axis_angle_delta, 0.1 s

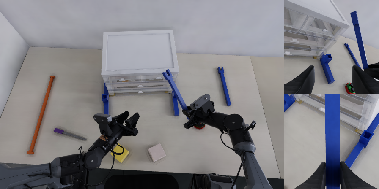R 281 -185 195, 46 54 -70, 67 -73 -12, 16. L 224 47 266, 80 -52 -29, -29 -76 58, 47. Camera 10 -6 937, 41 2 -91, 5 -100 0

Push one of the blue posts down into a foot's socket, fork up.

right position: -1.2 3.9 1.7; rotation: 0.28 -0.63 0.73 8.8; gripper: 0.0
left position: -0.7 -1.8 3.2; rotation: -0.89 0.08 -0.45 6.8; gripper: 4.8
